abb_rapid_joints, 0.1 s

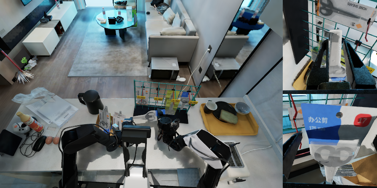R joints 43 97 -40 -45 -32 91, 390 -112 269, 87 20 -46, -44 -13 -89, 101. L joints -57 106 -45 -51 49 -105, 368 53 261, 90 -11 -42, 43 12 89, 19. Camera -43 -19 1051, 62 2 -79, 6 -100 1
T_ROB_R: MoveAbsJ [43.0,96.6,-39.9,-45.2,-31.7,90.8], vmax, fine, tool0;
T_ROB_R: g_MoveTo 100.6;
T_ROB_L: MoveAbsJ [-56.6,106.4,-45.3,-50.8,49.5,-105.0], vmax, fine, tool0;
T_ROB_L: g_MoveTo 18.9;

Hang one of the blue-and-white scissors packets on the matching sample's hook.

T_ROB_R: MoveAbsJ [42.4,97.8,-40.8,-45.9,-31.4,90.4], vmax, fine, tool0;
T_ROB_R: g_MoveTo 101.0;
T_ROB_L: g_MoveTo 0.0;
